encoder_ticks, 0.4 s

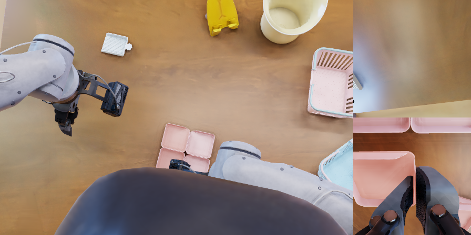R joints -26 -60 -6 -105 -38 -7 79, 268 -66 43, -1 1 -100, 100 0 -1, 1. L joints 18 -33 2 -98 41 -42 -58, 362 293 83, 0 1 -100, -100 0 0, 120. Camera 171 13 1010, 23 6 -97, 24 -97 0
1750,1369,1984,849,1615,1963,2946,1,2256,1675,2071,932,2512,1575,1390,120

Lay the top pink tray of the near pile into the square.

1756,1364,1970,853,1613,1973,2937,0,2256,1675,2071,932,2512,1575,1390,120
